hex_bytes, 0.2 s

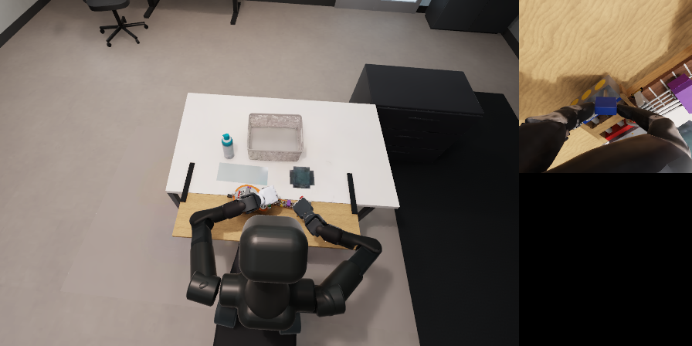R 230 1205 488, 11 98 13, -60 -4 80, 19, tips -15 96 167, -15 141 177, -33 104 137, -39 104 115, -53 104 115. L 60 1149 525, -13 99 1, 94 12 32, 13, tips 41 112 146, 41 156 144, 50 116 106, 63 116 91, 86 113 82. Camera 1286, 2 86 52, 100 -2 0

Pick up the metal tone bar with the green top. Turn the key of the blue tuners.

7F48047F77FB7F284CFFF80080080080080080080080080080080080080080080079B7F181483880583FFFF800800800800800800800800800800800800800800800
